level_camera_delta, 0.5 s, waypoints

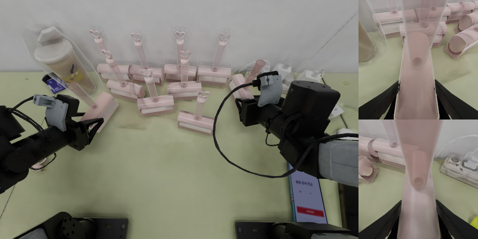R 203 390 250, -18 56 81, 98 1 22, 46. L -258 391 188, 37 55 75, 91 -5 -41, 46. Camera 451, -1 90 43, 100 1 0

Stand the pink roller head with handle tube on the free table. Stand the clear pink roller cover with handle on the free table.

R496499458497481501497 L506501480499505498497
